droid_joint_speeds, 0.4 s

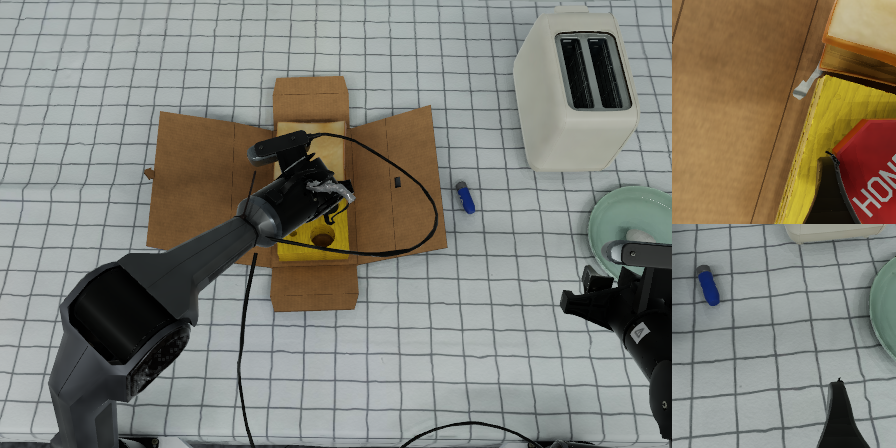R joints -7 40 -34 3 43 -1, 216 -317 191, 71 -6 -71, -9 -100 0, 36. L joints -40 115 -85 22 56 -72, 370 69 59, 32 13 -94, 34 -94 -1, 43. Camera -2 7 857, 39 1 -92, 1 -100 0

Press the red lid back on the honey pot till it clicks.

[0.00, 0.00, 0.00, 0.00, 0.00, 0.00, 0.42, -0.01, 0.02, -0.02, 0.00, 0.02, 0.01, 0.38]
